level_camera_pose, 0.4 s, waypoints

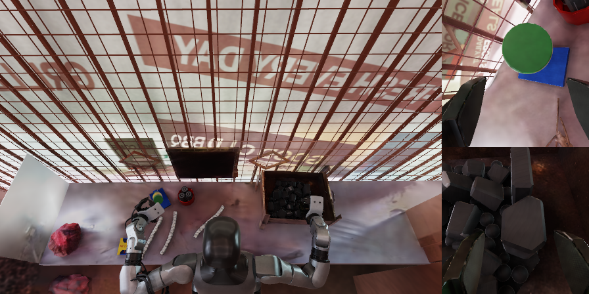R 376 1034 354, 10 62 78, 99 2 -15, 56. L -324 1029 352, 11 63 77, 51 63 -59, 70. Camera 1191, -1 84 54, 100 2 0
R594759338510562578599502485056 L419757338511563577551563441070

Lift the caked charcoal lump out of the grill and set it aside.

R596761341512562578599501484056 L419757338510563577551563441070
